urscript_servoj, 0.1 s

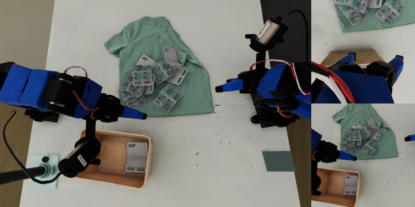R joints 37 -100 80 76 45, 51 -184 72, 23 52 -82, 35 -83 -43, 114. L joints 5 4 -14 87 12, -49 69 126, -5 -22 -97, -4 -97 22, 69. Camera -108 -38 498, 23 7 -97, 3 -100 -7
servoj([0.6501, -1.7428, 1.3929, 1.3239, 0.7872]) # right
rq_move(0) # right
servoj([0.0863, 0.0654, -0.2499, 1.5235, 0.2159]) # left
rq_move(101) # left

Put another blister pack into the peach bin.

servoj([-0.2082, 0.1111, -0.2539, 1.4919, -0.0432]) # left
rq_move(100) # left
